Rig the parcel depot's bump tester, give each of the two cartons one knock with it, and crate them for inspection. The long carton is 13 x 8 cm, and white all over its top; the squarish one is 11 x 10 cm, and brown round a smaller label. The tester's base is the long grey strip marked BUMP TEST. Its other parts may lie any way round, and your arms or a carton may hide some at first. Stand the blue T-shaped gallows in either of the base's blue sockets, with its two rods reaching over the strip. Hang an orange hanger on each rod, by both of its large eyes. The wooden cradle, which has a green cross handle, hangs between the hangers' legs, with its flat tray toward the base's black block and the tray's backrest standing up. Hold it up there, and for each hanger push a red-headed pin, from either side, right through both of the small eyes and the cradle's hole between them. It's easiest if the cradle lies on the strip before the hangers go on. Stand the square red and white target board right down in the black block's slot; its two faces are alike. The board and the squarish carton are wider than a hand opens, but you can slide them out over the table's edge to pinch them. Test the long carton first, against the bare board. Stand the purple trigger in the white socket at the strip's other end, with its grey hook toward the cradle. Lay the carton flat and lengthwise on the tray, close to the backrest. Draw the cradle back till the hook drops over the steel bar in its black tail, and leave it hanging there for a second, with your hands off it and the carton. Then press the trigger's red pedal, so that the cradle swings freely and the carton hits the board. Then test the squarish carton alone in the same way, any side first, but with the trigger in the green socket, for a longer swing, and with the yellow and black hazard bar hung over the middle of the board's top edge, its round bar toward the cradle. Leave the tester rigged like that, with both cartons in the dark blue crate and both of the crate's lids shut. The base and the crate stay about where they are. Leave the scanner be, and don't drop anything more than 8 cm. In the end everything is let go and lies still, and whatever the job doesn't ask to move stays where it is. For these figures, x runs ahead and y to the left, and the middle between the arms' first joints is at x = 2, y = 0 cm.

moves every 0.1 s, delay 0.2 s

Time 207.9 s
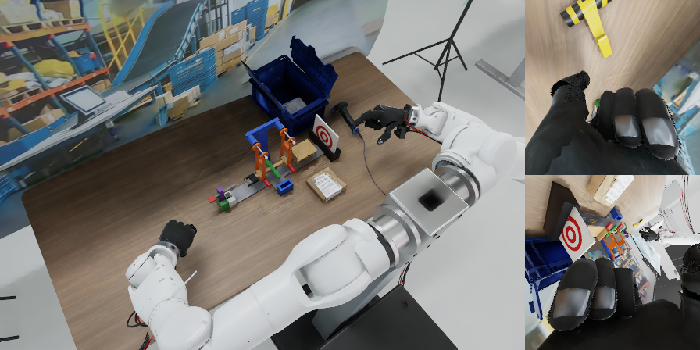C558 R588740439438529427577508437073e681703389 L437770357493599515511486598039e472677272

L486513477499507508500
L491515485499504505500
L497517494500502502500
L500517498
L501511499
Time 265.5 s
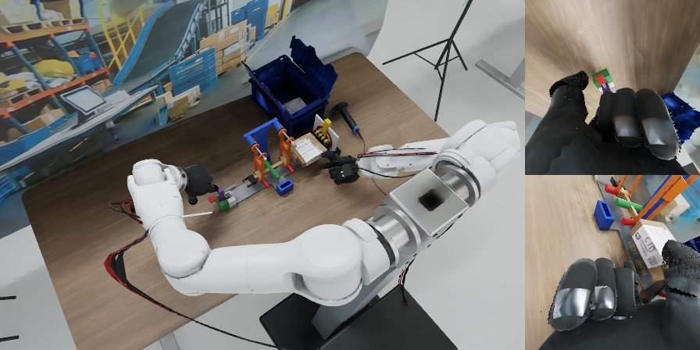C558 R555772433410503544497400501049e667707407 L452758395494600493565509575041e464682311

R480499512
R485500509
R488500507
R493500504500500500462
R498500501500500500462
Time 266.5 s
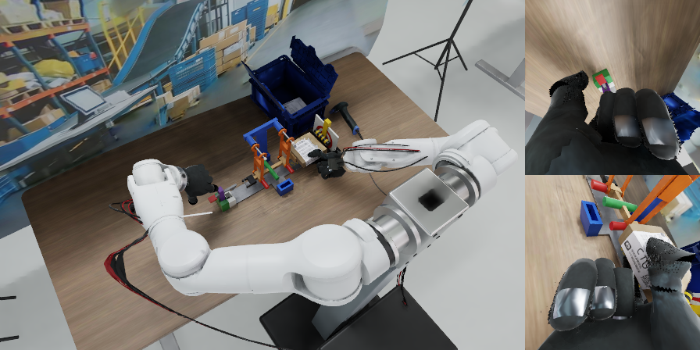C558 R544772439411505545495400501023e659714409 L452758395494600493565509575041e464682311

R500477500
R498470501
R498470501
R499481501
R499492502
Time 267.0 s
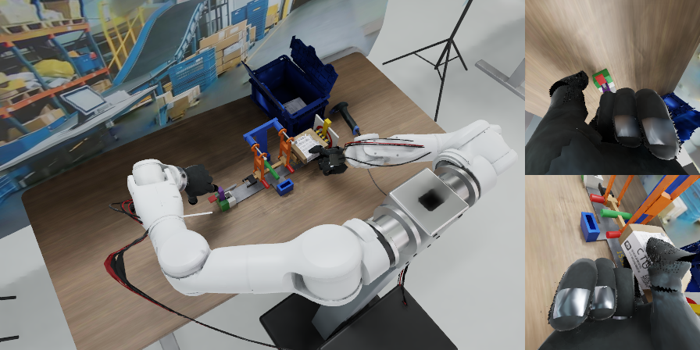C558 R545764439411506545494400501023e660712410 L452758395494600493565509575041e464682311

hold
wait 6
R500492501499501500500
R500485503499503501500
R499466507497505502500
R500453509495507503500
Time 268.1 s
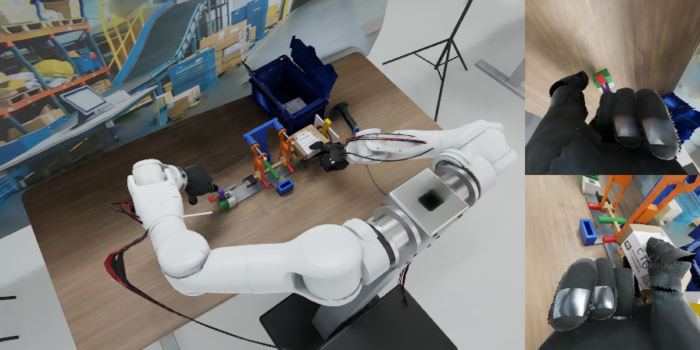C558 R545759439411505546495400502023e660710411 L452758395494600493565509575041e464682311

R499440514496509504500
R500438515494511504500
R499444518493513506500
R499452520492514506500
R500466523490517506500e486492516
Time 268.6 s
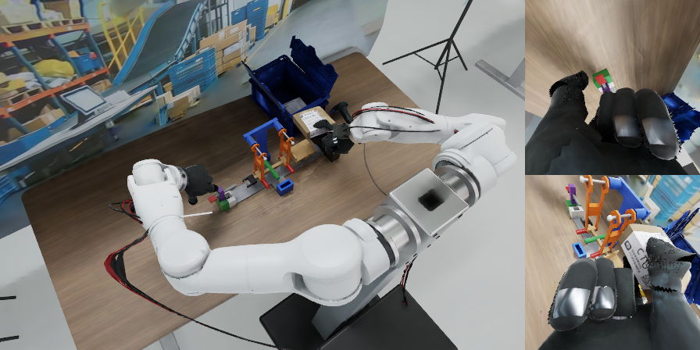C558 R546738444419509558498401513023e660707415 L452757395494600493565509575041e464682311

R500474527488520508500e487490517
R502487530487521506500
R500493531487521506500
R497496534486521507500
R495498537486522506500e479493515
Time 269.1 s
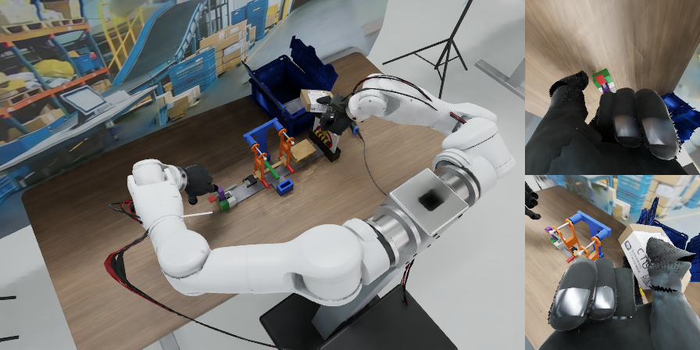C558 R547723456441516579517407531023e653705421 L452757395494600493565509575041e464682311

R491500540486522506500e474493515
R488499543487521506500
R485501546486521506500
R483503549485521507500
R482505551485522507500e458487513
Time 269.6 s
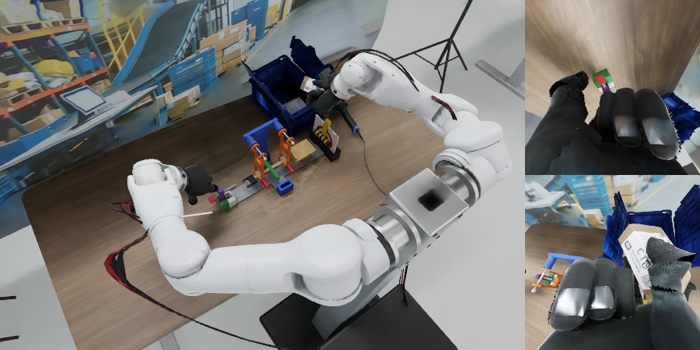C558 R543722477475535590545422543023e638703428 L452757395494600493565509575041e464682311

R483507551485522506500e456480513
R485511547487520505500
R486515541488518505500
R490523531490514503500
R492526524492511503500
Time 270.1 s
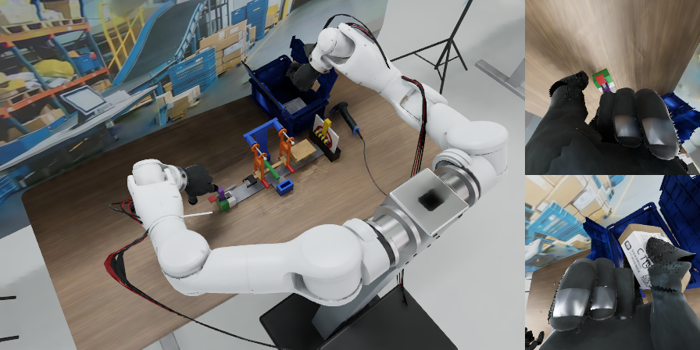C558 R534726500500555584567438540023e618698433 L452757395494600493565509575041e464682311

R495532514495507502500
R497533508497504501500
R499534503497502500500
R500534499
R500533498
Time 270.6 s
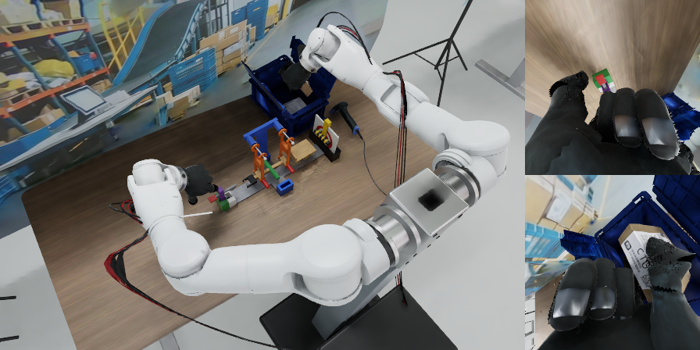C558 R530740512511564576577446534023e603695432 L452757395494600493565509575041e464682311

R500533498
R501526498
R501519497
R499510498
R499505498
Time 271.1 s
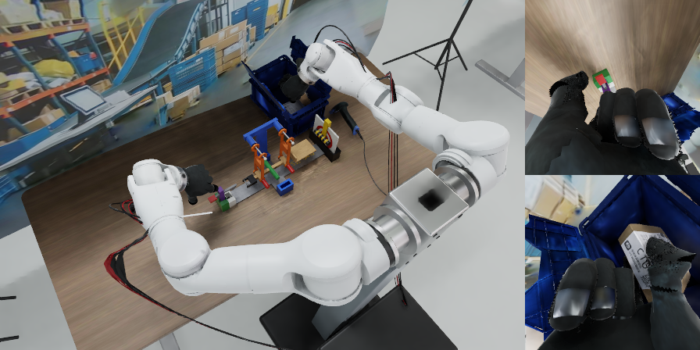C558 R531754512512565575577446534023e599697430 L452757395494600493565509575041e464682311

R499502499e498504497
hold
R498502497
R500503498
R501502499
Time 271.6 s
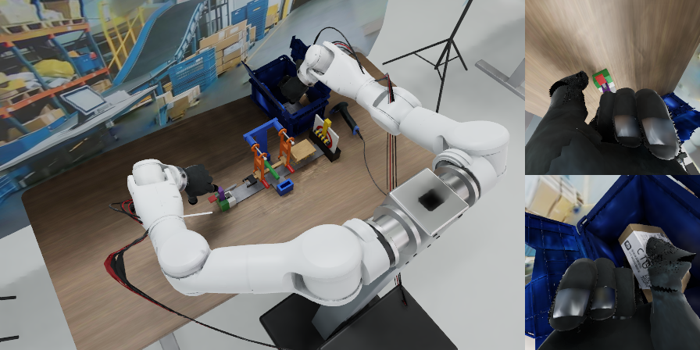C558 R530755512512565575577446534023e598698429 L452757395494600493565509575041e464682311

hold
hold
hold
R500503500
R500506500
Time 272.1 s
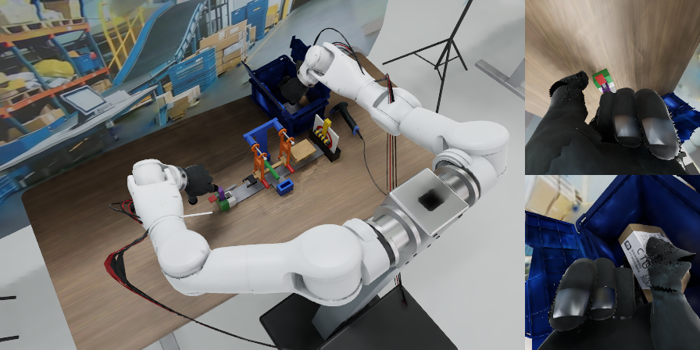C558 R530756512512565575577446535023e598698429 L452757395494600493565509575041e464682311

R500505500
R500505500
R499506500
R499504500
R499504500
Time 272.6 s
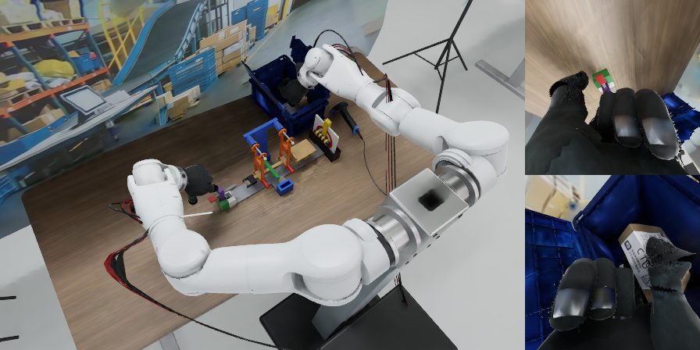C558 R531759511512565575577446535023e597698428 L452757395494600493565509575041e464682311

R499505501
R500504500
R500500500
hold
hold
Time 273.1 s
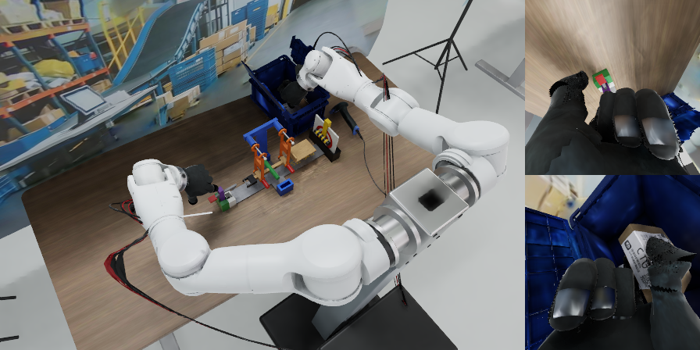C558 R530760512512565575577446535023e596698428 L452757395494600493565509575041e464682311

hold
R500500500500500500540
R500500500500500500540
R500500500500500500519
hold
hold
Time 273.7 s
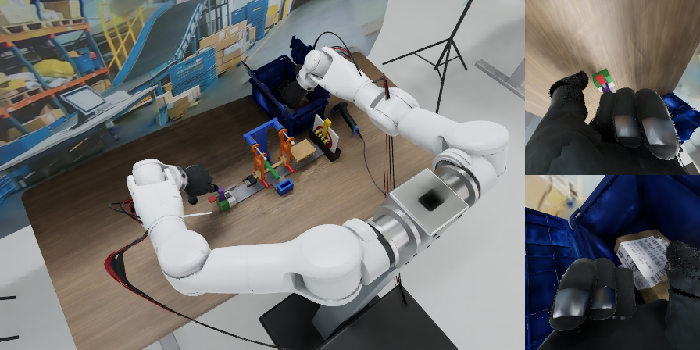C558 R530760512512565575577446535055e596698428 L452757395494600493565509575041e464682311

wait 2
R498493499
R496485497
R497478499
R499476500
R500474501
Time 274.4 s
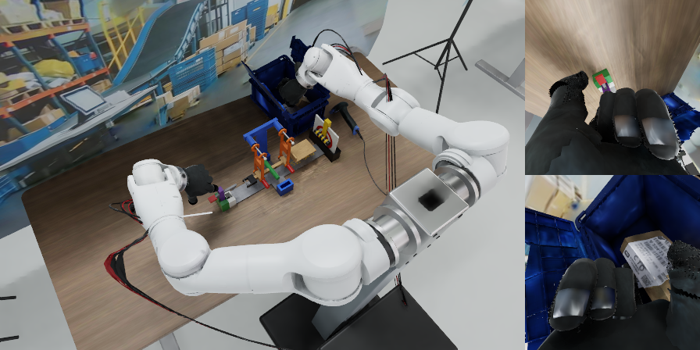C558 R529756511512566574577447535056e597698428 L452757395494600493565509575041e464682311

R500472501
R500482502
R500493502
hold
hold
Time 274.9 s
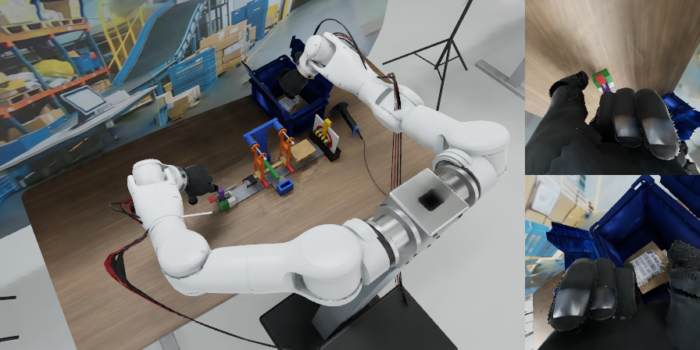C558 R529746511511565575577447535056e600697430 L452757395494600493565509575041e464682311

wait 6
R504495497502498499500
R507491493503495498500
R515484485506489495508
R521479479508485492508
R527478473511481490507
R531481468513478489505e561498504
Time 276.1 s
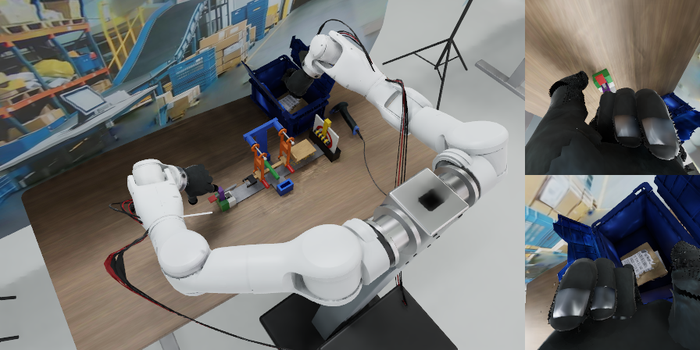C558 R533741508508562578572442538060e607700430 L452757395494600493565509575041e464682311

R533488467514477489500e564492502
R534494467514476488500
R531499472512476488500
R530500479512477488500
R530501489512478488500e541476495
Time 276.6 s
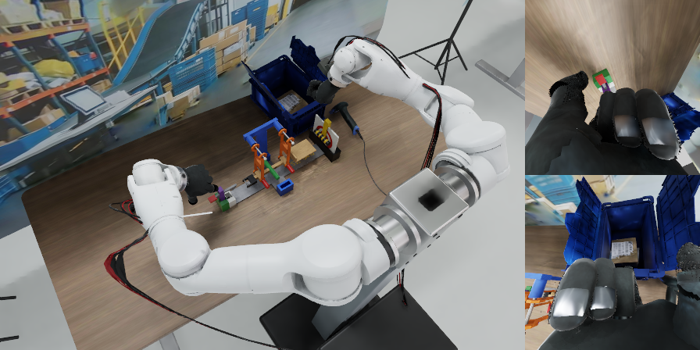C558 R551732492482541590538419544067e638698431 L452757395494600493565509575041e464682311

R528501497512478489500e537472495
R528500508513478488500
R526500514513478488500
R525500517512479489500
R524501519512479489500
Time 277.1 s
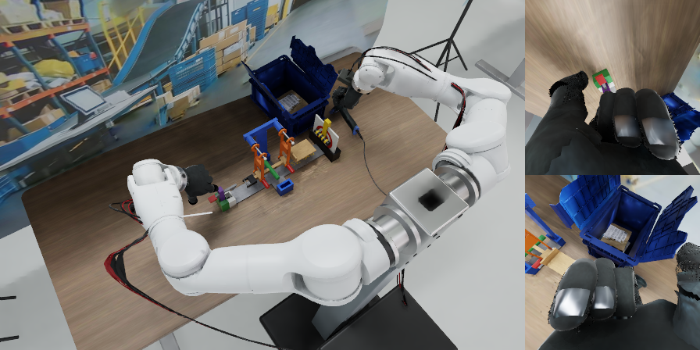C558 R565732491452527584502405532067e657688428 L452757395494600493565509575041e464682311

R522501518511482490500
R519501516509484492500
R507501515506488494500
R498501515504493496500
R484500513502496499500
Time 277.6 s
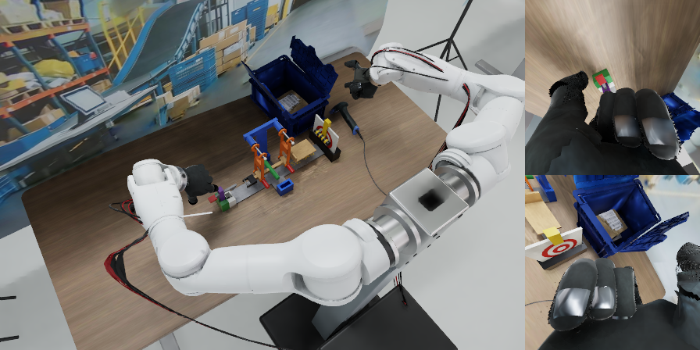C558 R575732499430522568477403508067e663683426 L452757395494600493565509575041e464682311

R479500513
R480499511
R485499509
R493500505
R497500501
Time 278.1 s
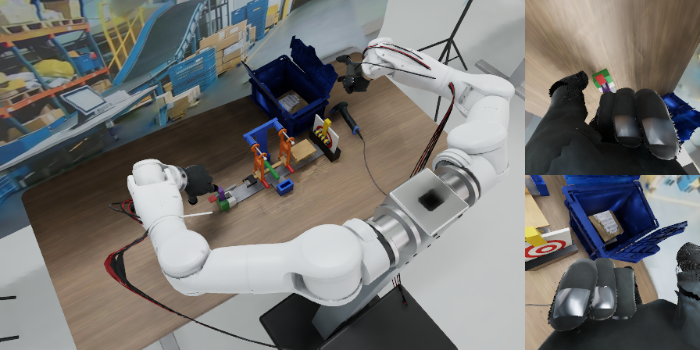C558 R569732505427522564475403505067e657686429 L452757395494600493565509575041e464682311

hold
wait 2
R494498497
R489496494
R483495489
R479495486
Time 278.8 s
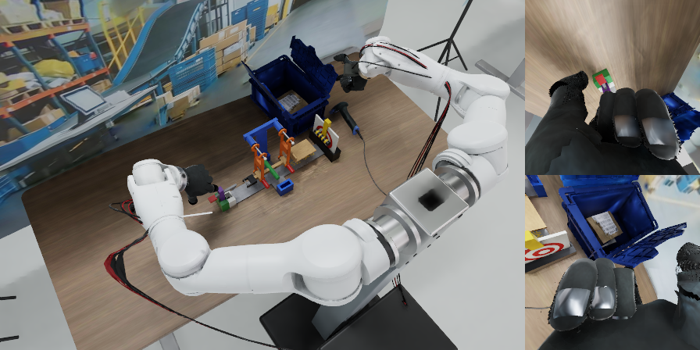C558 R567732506427522565474403505067e654687430 L452757395494600493565509575041e464682311

R474499482
R471503480
R471511480
R473516481
R478524483e487504503
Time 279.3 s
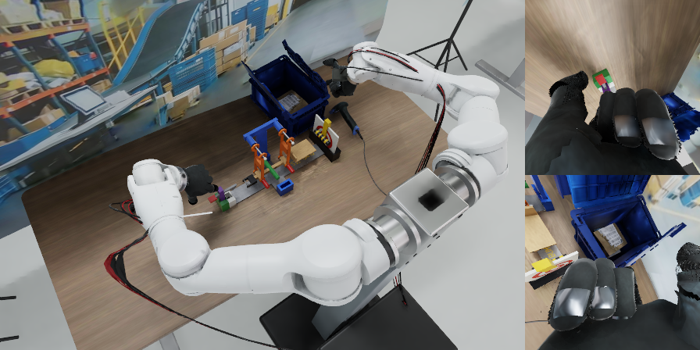C558 R555732499427522565475403504068e648689432 L452757395494600493565509575041e464682311

R481528485e488504503
R490518492
R497506497
hold
hold
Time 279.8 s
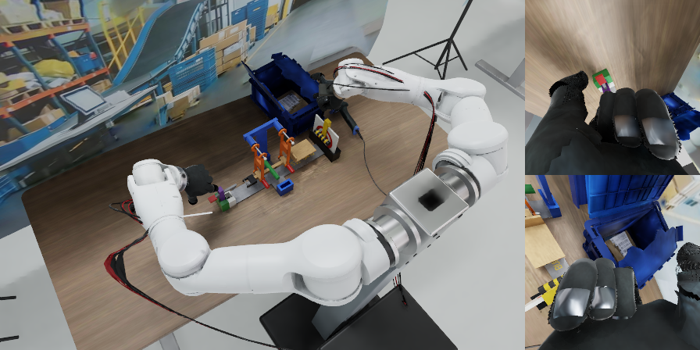C558 R546741492427522564475403504068e643692433 L452757395494600493565509575041e464682311

hold
R500504500
R500507500
R499507499
R499507498
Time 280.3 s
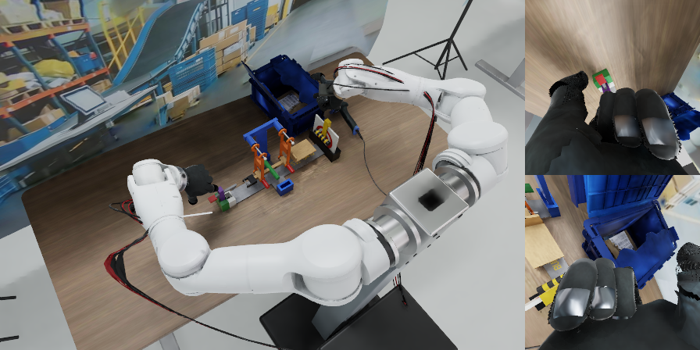C558 R546741493427522565475403504068e643692433 L452757395494600493565509575041e464682311

R499507498
R499507499
R498507499e498495502
R499508498e498495503
R500500500
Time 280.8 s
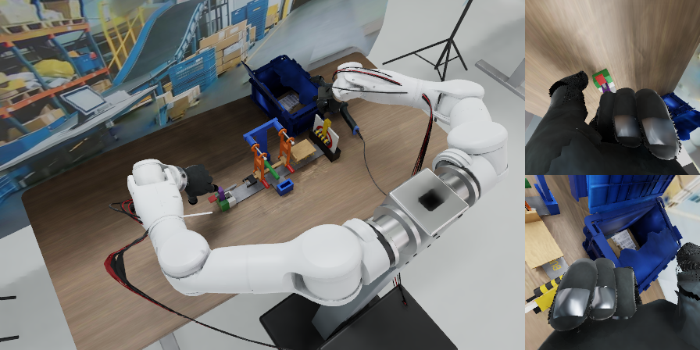C558 R546745492427522565475403504068e642693433 L452757395494600493565509575041e464682311

R500500500
hold
hold
hold
R500492500
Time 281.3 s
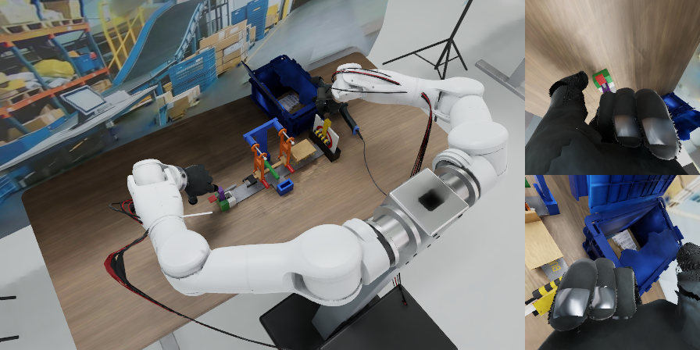C558 R545745492427522565475403504068e642691433 L452757395494600493565509575041e464682311

R500484500
R498472499504498503500
R497465498507497505500
R495461494512493508500
R492458491517489510500
R493460487519487511500
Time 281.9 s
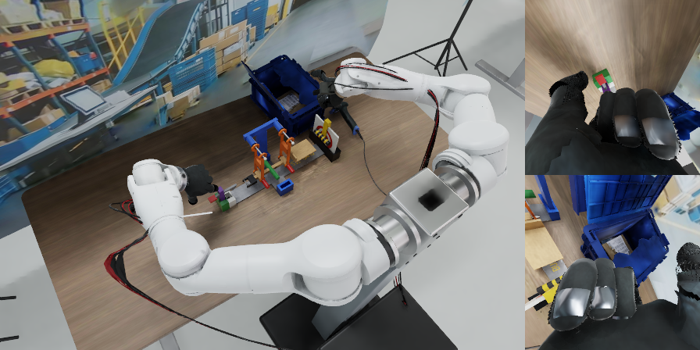C558 R545734492424514563479402497068e646689433 L452757395494600493565509575041e464682311

R493461485520486511500
R493465484520485509500
R492468483520484507500
R492471483519483504500
R492474483519482502500
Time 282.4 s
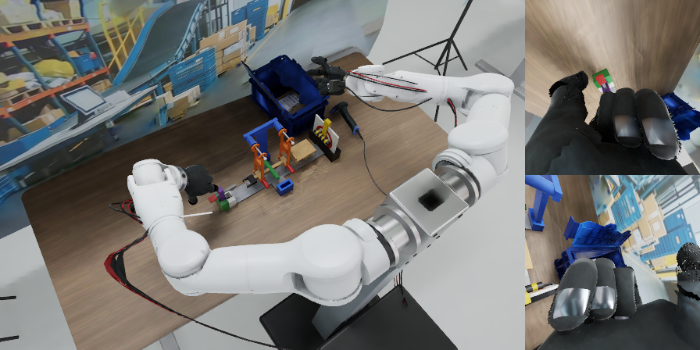C558 R541714487412481543501408462068e657685429 L452757395494600493565509575041e464682311

R492476484520481501500
R492478484519482499500
R493482486519483497500
R492483485520482496500
R494487487519483493500
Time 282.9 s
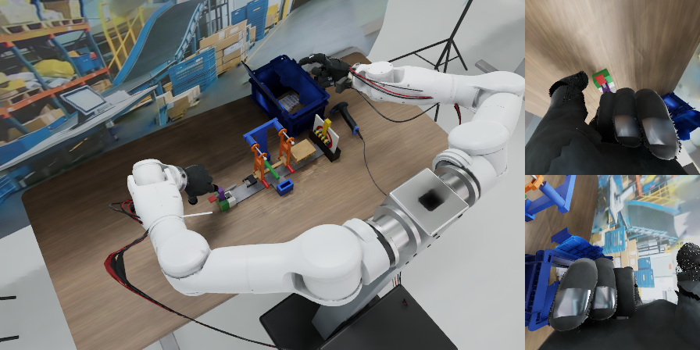C558 R536701478405469502522428435068e662681427 L452757395494600493565509575041e464682311

R494489487519484492500
R494491488520485492500e497500502
R494494489520486491500e495500503
R494496491520486490500
R494496492521487489500
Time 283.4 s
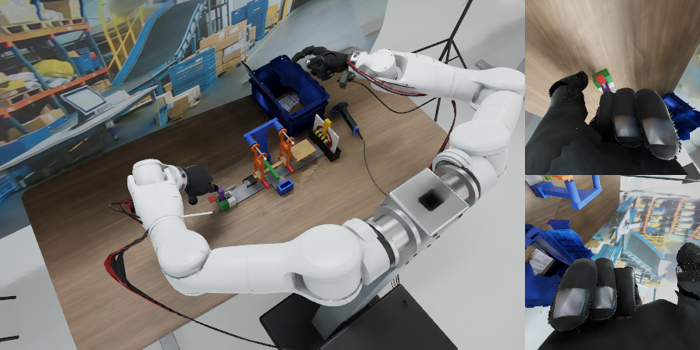C558 R532695469409492459539453421068e661679428 L452757395494600493565509575041e464682311

R494498493521488490500
R494500493521488490500
R494502495522488490500
R493502497522488490500
R493505498522488490500
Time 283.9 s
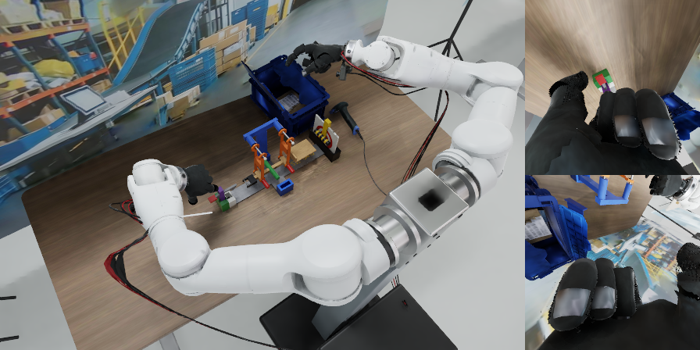C558 R530696465423530443552477418068e657676431 L452757395494600493565509575041e464682311

R493506498522488490500
R493508499521488490500
R492508500521487490500e484501507
R493510501521487489500e483501507
R492510502520486490500
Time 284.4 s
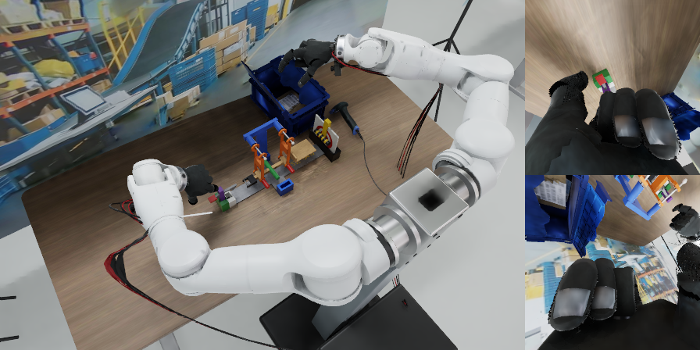C558 R526700464446567449567498426068e650674435 L452757395494600493565509575041e464682311

R493513503520486489500
R493515504520486488500
R493517504518485487500
R494518506518485486500
R494521509518486485500
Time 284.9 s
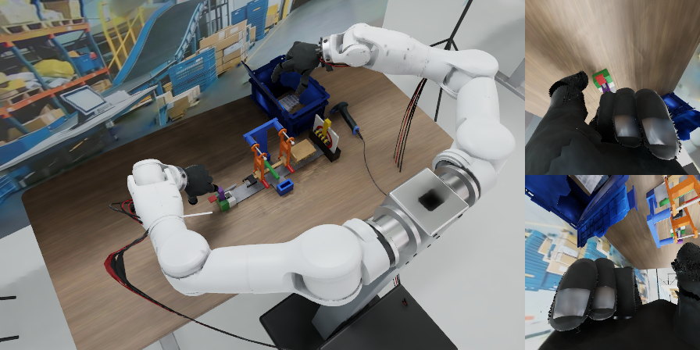C558 R523708466474592469585506448068e640672438 L452757395494600493565509575042e464682311

R494524510517487484500
R494527513516488483500
R494529516516488482500e466504502
R494530517515489483500e466506500
R494531516513490484500
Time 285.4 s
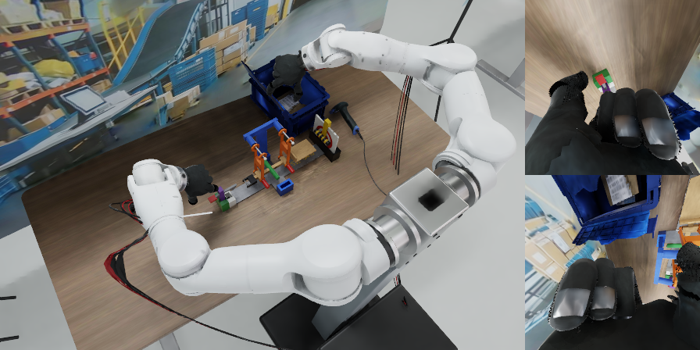C558 R520720472508600499595492471068e626670440 L452757395494600493565509575042e464682311

R496527519510493487500
R495522521507495491500
R497516524503498496500
R497513523
R499510521
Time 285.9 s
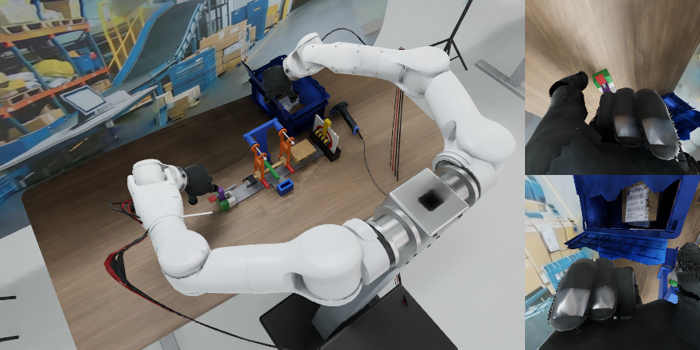C558 R517733482528594521595475482068e611672439 L452757395494600493565509575042e464682311

R499508515
R500505507
R501503501
hold
hold
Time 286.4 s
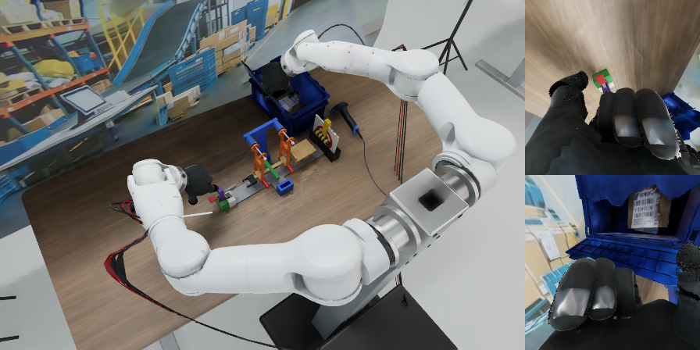C558 R517737489529593520595475482068e605673438 L452757395494600493565509575042e464682311

hold
R505498503
R511495506500499499500
R518493512
R520492515
R525497518
R528502520
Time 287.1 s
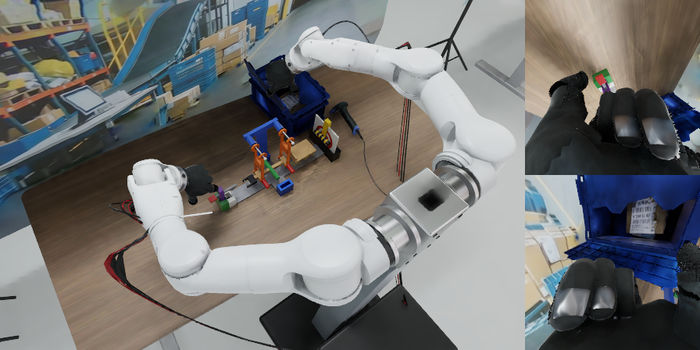C558 R521736491530593520595474483068e607672439 L452757395494600493565509575042e464682311

R528509520
R527515519
R524523516
R521528514
R513518507
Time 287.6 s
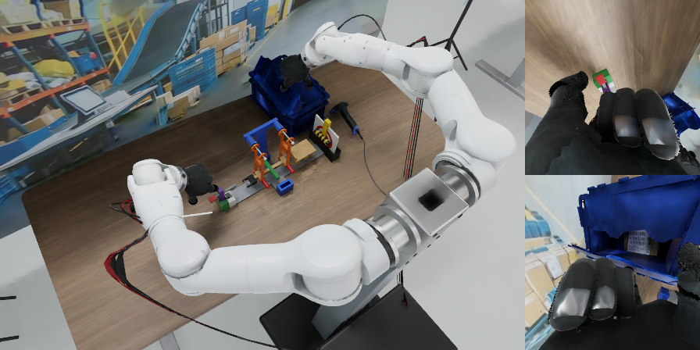C558 R534740501529593521595474483068e615672440 L452757395494600493565509575042e464682311

R506507503
hold
hold
hold
R500502500
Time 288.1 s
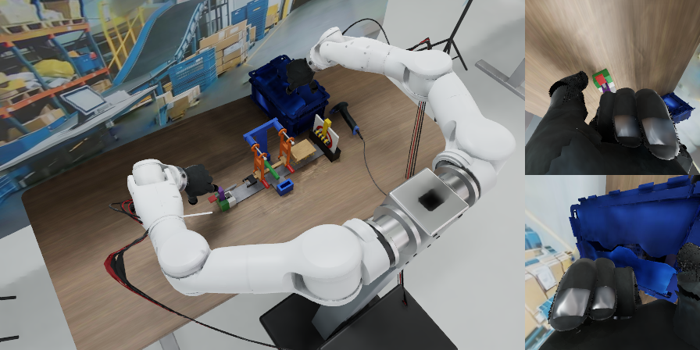C558 R539746504530593521595473483068e615675440 L452757395494600493565509575042e464682311

R500505500
R501507500
R501507500
R501507501
R501507501
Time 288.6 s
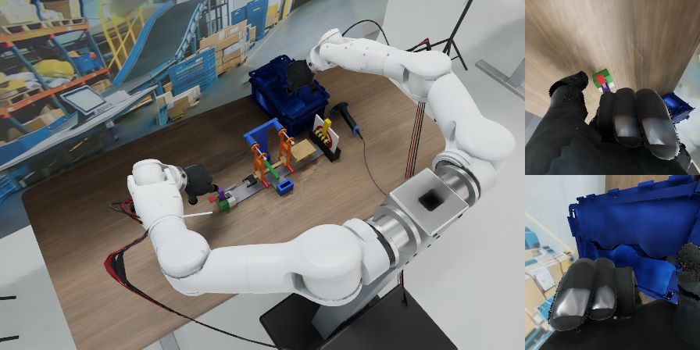C558 R539747504530593521595474483068e615675440 L452757395494600493565509575042e464682311

R502507501
R501508500
R501507500
R501507500
R502507501
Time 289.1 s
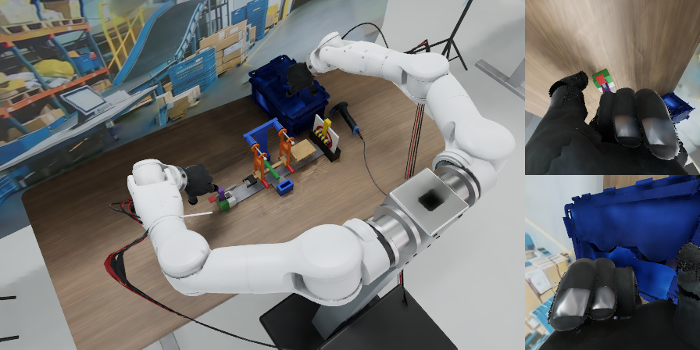C558 R539750504530593521595474483068e614677439 L452757395494600493565509575042e464682311

R500500500
R500500500500500500500
hold
hold
hold
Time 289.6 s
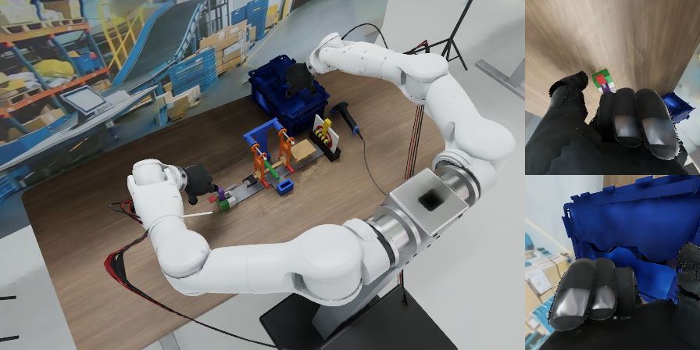C558 R539751505529593521595475483068e614677439 L452757395494600493565509575042e464682311

hold
R501493500
R501486500
R502478498499501501500
R502475494498501502500
R508480485495502505500
R513485477492503507500
R523488467488504509500
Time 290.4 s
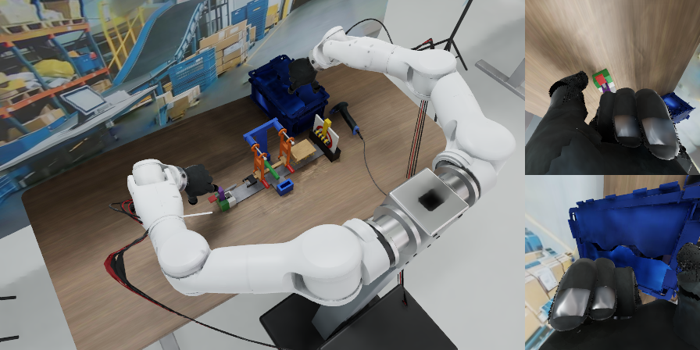C558 R541744502528594517595475482068e620674440 L452757395494600493565509575042e464682311

R527489457485505511500
R528490458486505510500
R525491460487505509500
R520492467490504508500
R518494474492503506500
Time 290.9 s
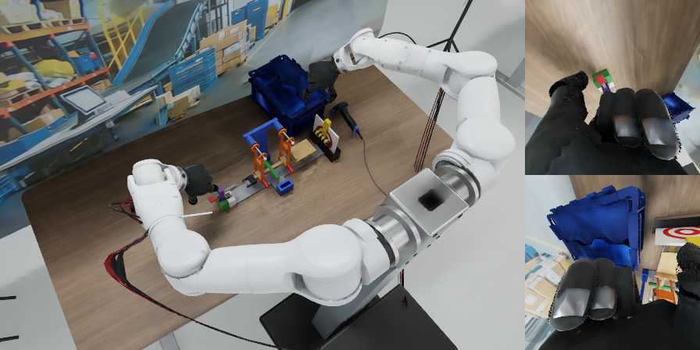C558 R554738484512599492596487477068e644673437 L452757395494600493565509575042e464682311

R510496482494502504500
R506497490497501503500
R502498495
R501498498
R499498499
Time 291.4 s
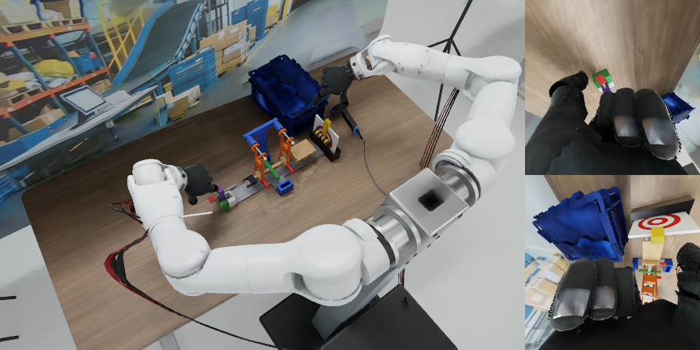C558 R560737474503598481596492474068e656673432 L452757395494600493565509575042e464682311

R499498500
R499498501
R499498501
hold
hold
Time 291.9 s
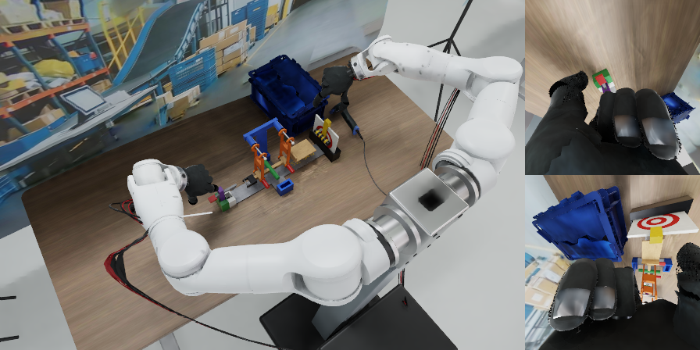C558 R560736474503598480596492474068e656673432 L452757395494600493565509575042e464682311

hold
hold
hold
hold
hold
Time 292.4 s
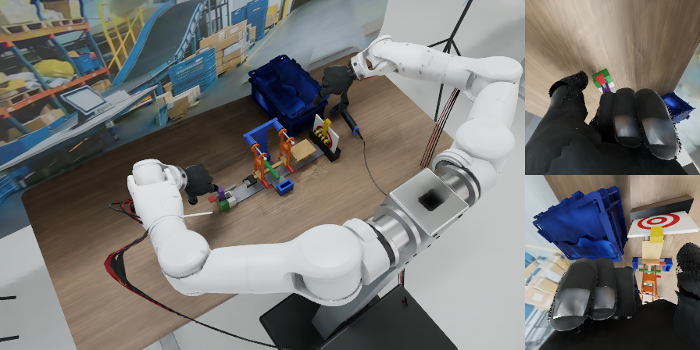C558 R560736474503598480596492474068e656673432 L452757395494600493565509575042e464682311

hold
hold
hold
hold
hold
